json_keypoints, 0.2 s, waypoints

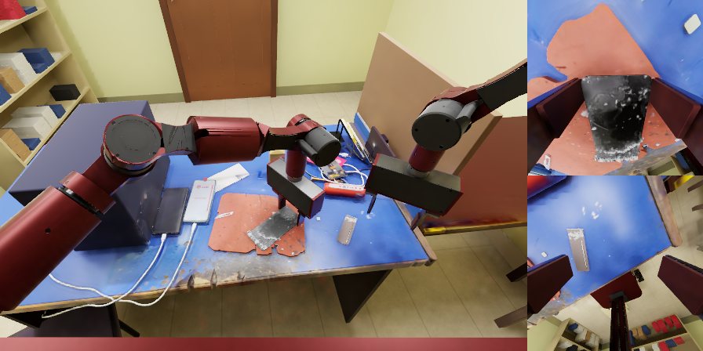R 445 -297 108, -1 0 -100, -49 -87 1, 92. L 519 -68 19, 0 0 -100, -76 -65 0, 67. Base. Camera 94 -1 605, 70 1 -71, 0 -100 -2
{"right": {"points": [446.2, -296.4, 227.5, 472.3, -248.1, 107.1, 417.7, -345.4, 107.9]}, "left": {"points": [519.1, -68.1, 139.0, 485.5, -96.4, 19.2, 551.6, -40.1, 18.8]}, "base": [0.0, 0.0, 0.000]}

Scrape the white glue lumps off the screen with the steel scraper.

{"right": {"points": [446.2, -296.9, 227.5, 472.5, -247.5, 107.6, 417.8, -344.7, 107.5]}, "left": {"points": [518.6, -69.5, 147.8, 501.2, -83.9, 27.6, 536.7, -53.3, 28.0]}, "base": [-0.4, -0.4, 0.001]}
